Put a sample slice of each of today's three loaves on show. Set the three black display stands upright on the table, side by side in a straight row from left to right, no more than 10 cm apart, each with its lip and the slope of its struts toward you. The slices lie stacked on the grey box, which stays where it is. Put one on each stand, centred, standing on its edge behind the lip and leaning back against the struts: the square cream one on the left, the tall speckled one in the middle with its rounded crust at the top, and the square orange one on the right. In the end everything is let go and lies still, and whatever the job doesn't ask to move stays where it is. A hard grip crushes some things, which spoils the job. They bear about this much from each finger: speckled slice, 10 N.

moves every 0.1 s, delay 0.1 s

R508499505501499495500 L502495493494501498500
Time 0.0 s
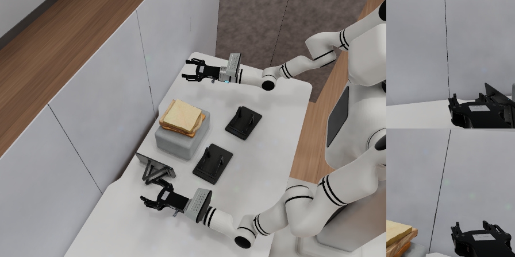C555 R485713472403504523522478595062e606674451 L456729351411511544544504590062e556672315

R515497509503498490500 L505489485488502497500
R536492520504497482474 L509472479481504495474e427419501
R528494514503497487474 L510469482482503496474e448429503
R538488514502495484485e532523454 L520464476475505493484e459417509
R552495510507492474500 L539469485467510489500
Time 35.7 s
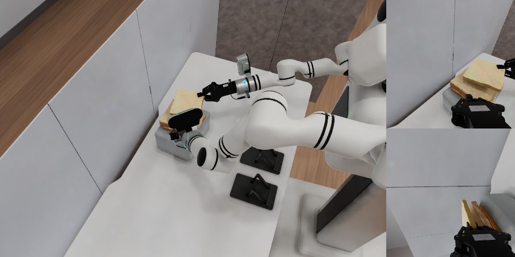C555 R498711433404520482520598502010e628679451 L480715402468562572591500541002e531616338

R526479485496501483500
R521486489498500486500
R527482484499499484500
R538485474493503473500
R543479456492500471500
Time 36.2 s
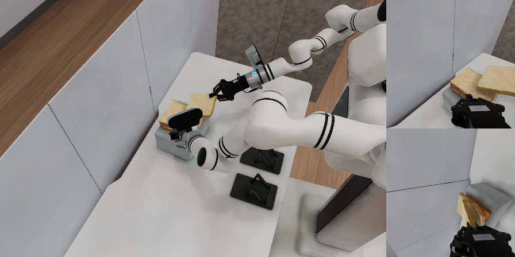C555 R512706425415549481551585489010e620662474 L480715402468562572591500541002e531616338

R541485454492500471500
R538489452491501472500e439457489
R536494450490501472500e445463480
R534498451491501472500
R532504450490503471500
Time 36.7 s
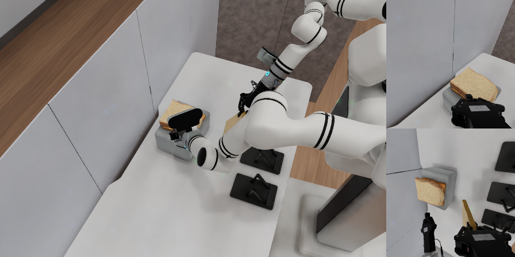C555 R535703400454584471588540475010e592641473 L480715402468562572591500541002e531616338

R532510447489502471500
R530517448489503470500
R530523449489503469500e482513464
R525533456489503469500e488521464
R519542463490504470500
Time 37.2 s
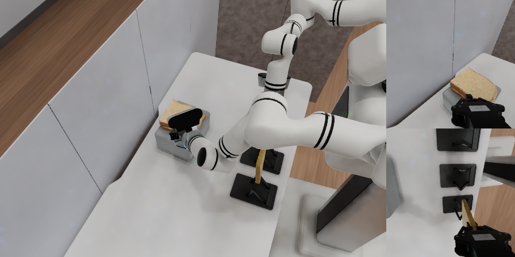C555 R553712375502589455593482469010e579643456 L480715402468562572591500541002e531616338

R512543477493504477500
R508539487495503485500
R504524494498502492500
R503511496499502497500
R501503497
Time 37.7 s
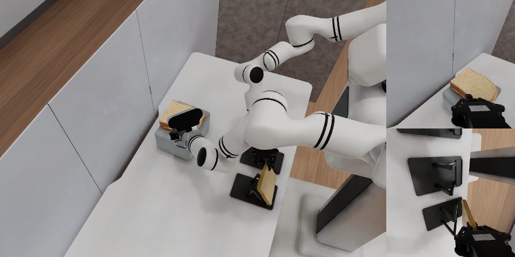C555 R557729367525580446582453468010e578652442 L480715402468562572591500541002e531616338

hold
hold
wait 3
R501503499500499499500 L495502500
R502506498 L491504500
R504511496 L489515501
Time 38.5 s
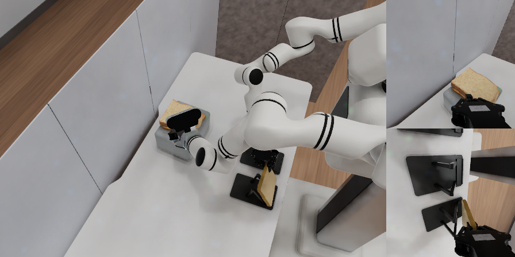C555 R557730366526580446582453469010e578654441 L479715402468562572591500541002e531618338

R504515496 L488525503
R503513498 L498525508
R501508499 L508520513
R500504500e497496497 L514510517
R500502501e496494499 L517503517
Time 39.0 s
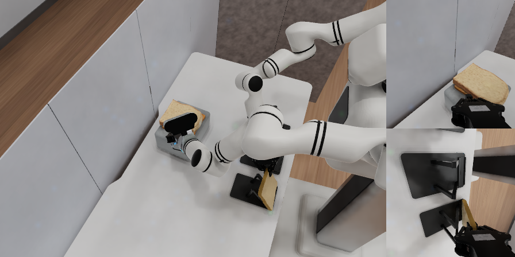C555 R559735365526580446582452469010e579655438 L477725406468562572591501541002e531627339

R497499503500500500517 L518499519
R497498504500500499517 L518499519
R496492506500500499510 L515500516
R495486508 L513500514
R491480515500501502500 L508500508
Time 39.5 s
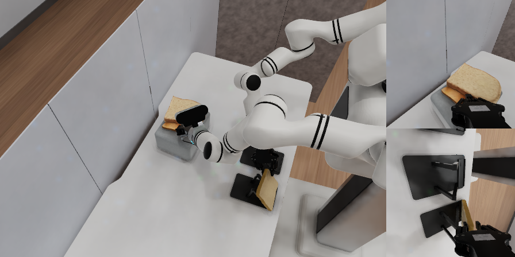C555 R558734367527579446582451470026e578653440 L485725413468562572591501541002e533626344

R489476519500501504500 L504500503
R485479531499500515500 L494501494
R481482540498499525500 L486501487
R481490550499499531518 L476503478
R480495552501500535518e552494562 L474505475
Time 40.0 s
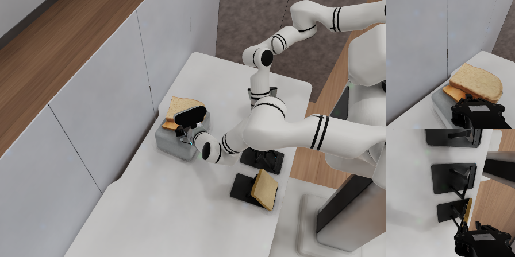C555 R551724380506583444592474472029e586650459 L482725411468562572591499541002e533627343

R482498553503500535511e557495552 L480509482
R482498552505500534500 L487512491
R482500551507501534500 L501510504
R483501550509502533500 L509506511
R483503549511503531500 L513502517
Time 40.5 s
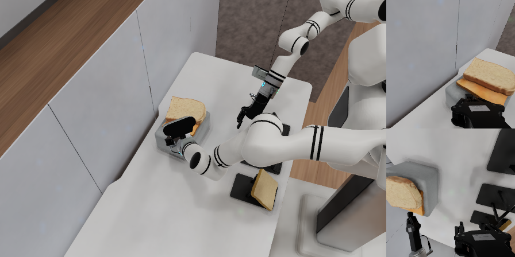C555 R538723406452573451588540474043e616652480 L476729406468562571591501541002e532634339

R483504548512504531500 L513500518
R480504547513505530500 L511500515
R479506548514507529500e544534463 L510500513
R475506545515509529500 L506500507
R474508543515511527500 L503499503
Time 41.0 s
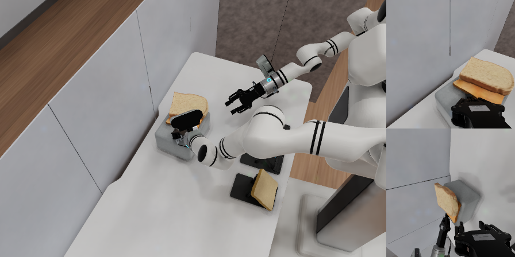C555 R526723431414543471547588490043e642667470 L481729412468562572591501541002e533632342

R477507529512509521500 L498493492
R480506518509507515500 L495485483
R488503508504504508500e488514474 L495477478
R495502502e496506487 L498473476
R499501502 L499479484
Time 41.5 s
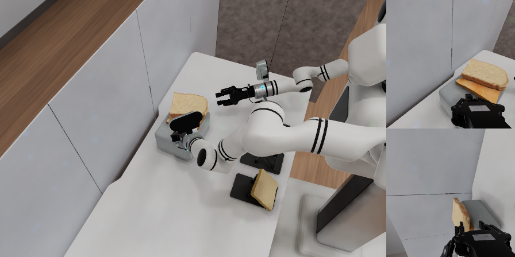C555 R517725442403519487519598503043e641680450 L480723405468562572591500541002e531625340

R500501502 L500488492
L501495498
L499498500
hold
hold
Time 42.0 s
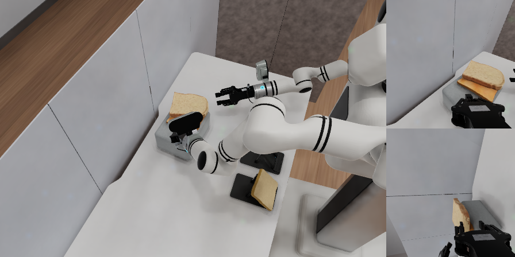C555 R517725442403519487519598503043e641680449 L480719401468562572591500541002e530620337

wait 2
R495500500
R491500499
R481500497
R474501497
R472499495
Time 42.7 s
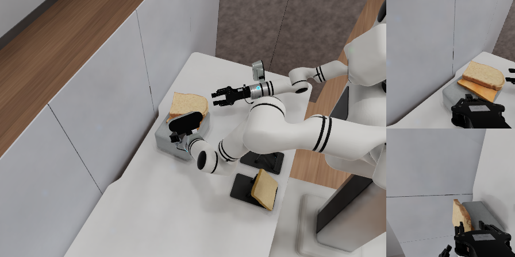C555 R512726442403519488519598503043e636680449 L480719402468562572591500541002e530619338

R473499495
R480499496
R486499497
R493497499499500500480
R496494499499500500480
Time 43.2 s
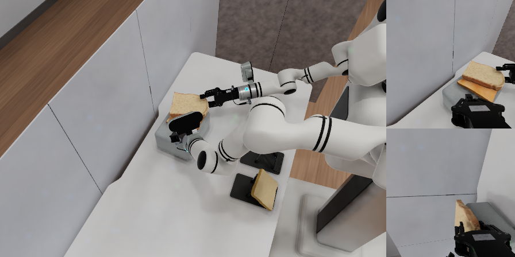C555 R502726441403519487519598503040e627681448 L480719402468562572591500541002e530619338

R498491500500500500488
R499490500
R499487500500500500486
R499484499500500500486
R500483499500499500492
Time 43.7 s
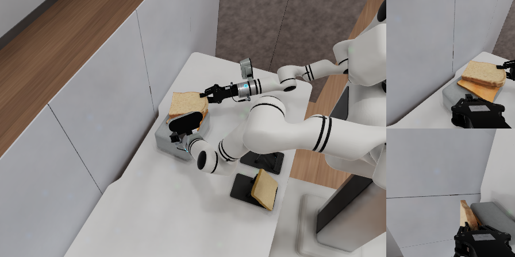C555 R501721441403519488519598502016e628680450 L480719402468562572591500541002e530619338

R500484500e506496510
R500490501
R501496500
hold
hold
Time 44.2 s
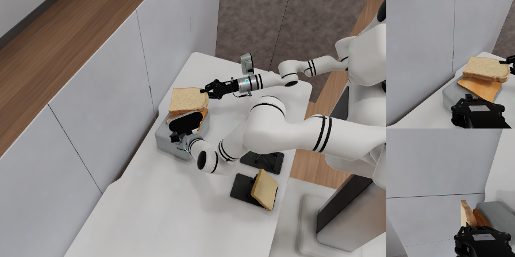C555 R501715441403519487519598502012e630679453 L480719402468562572591500541002e530619338

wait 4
R505494497498499496500
R511488495495498491500
R525475489491495483500
R537467484488493475500
R543464479490492473500
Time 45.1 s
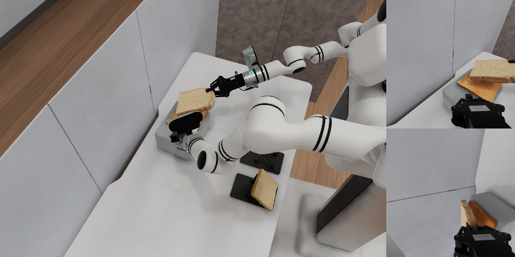C555 R508710437409537479540591489012e632669466 L480719402468562572591500541002e530619338

R546468477491493471500
R548474475491495470500
R547476475492496471500e465412525
R546481474493498470500e464422510
R545485477496499470500
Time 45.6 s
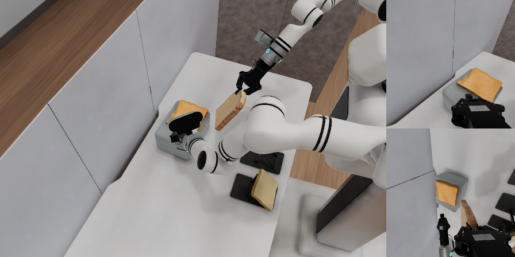C555 R535697421445573459583550476012e619633489 L480719402468562572591500541002e530619338

R546495472496500469500
R544502471497501468500
R541517470498501467500
R537528471499501468500
R528542477500502467500
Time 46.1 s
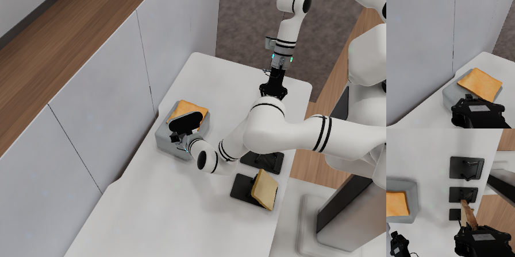C555 R560700407495589455596492472012e600621482 L480719402468562572591500541002e530619338

R518550483502502467500
R509547489502502476500
R505539491501501485500
R503524496501501493500
R502511496
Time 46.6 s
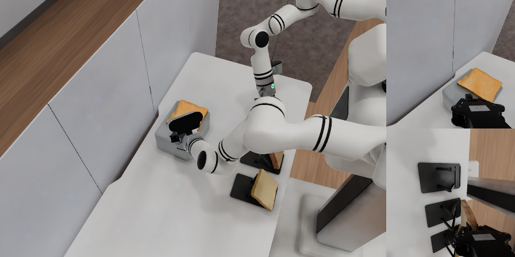C555 R567722402531585457583454469012e583636466 L480719402468562572591500541002e530619338

R500504499
R500502500
hold
hold
R499504499500500499500 L499505503501500500500
R499508499499499498500 L497510506
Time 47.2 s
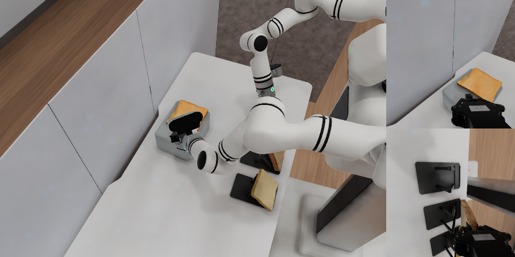C555 R567724402532585457583453469012e582638464 L480719402468562572591500541002e531621338

R501513498499499496500 L497521512
R501516497499500495500 L496528518
R501514497 L504524520
R501510497 L509516519
R501506498 L511507517
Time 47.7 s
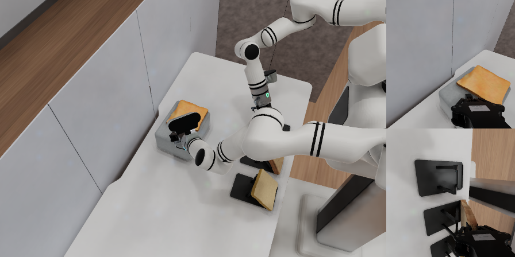C555 R567730401536582456581449470012e581643460 L479729410468561572591500541002e533632341

R500503500 L512502514
R499500501500500500520 L512500513
R498498502500500500520 L513500514
R496492504500500500512 L512500512
R493486506 L510500510
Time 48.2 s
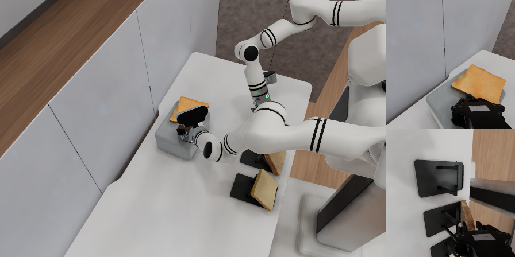C555 R567730402537582457580448470031e581643460 L485730417468561572591500541002e535632345

R489480511500500502500 L505500504
R486476514499500504500 L502499501
R481480518498499515500 L498491492
R477486522497499524500 L495483485
R476493527497499530511 L496475483
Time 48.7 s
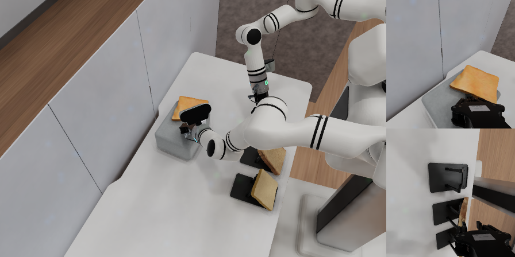C555 R560721408525586455588460473031e585637467 L487728417468562572591500541002e534629346

R473499528498499533511 L500471484
R475503527500498534506 L499478491
R475504527501499534500 L498489496
R476505525503499533500 L501497498
R475506525505500533500 L500498499
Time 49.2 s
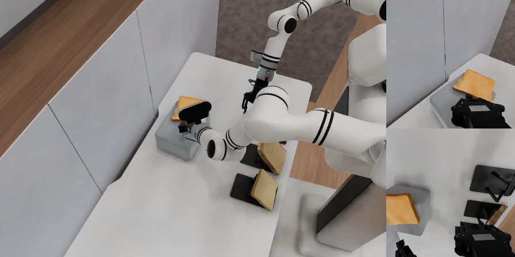C555 R545722421472585454596519478041e611638485 L487719412468561572591500541002e533619343

R476507522506500533500
R477508521507501532500 L499499499
R477509517508502531500
R475510519509504531500
R473510517510506530500
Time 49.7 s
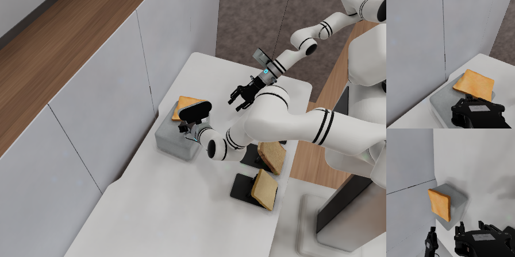C555 R531725434426559466565575487041e634654481 L487718412468561572591500541002e533618343

R472510517512507529500
R473509511511508526500
R475509508510508523500
R483505502505505514500
R491503499501503506500e490511480
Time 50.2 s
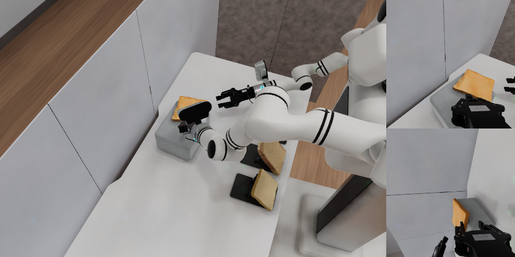C555 R518729441404523484523597502041e638676459 L487718412468561572591500541002e533618343

R496499500501501503500e497505490
hold
hold
hold
R495501503
R492502504500501500500
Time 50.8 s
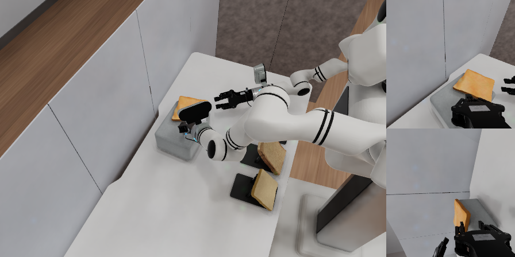C555 R516730442403520486519598503041e634679454 L487718411468561572591500541002e533618343

R482501502500502500500
R475501500
R473500497
R475500497
R483498497
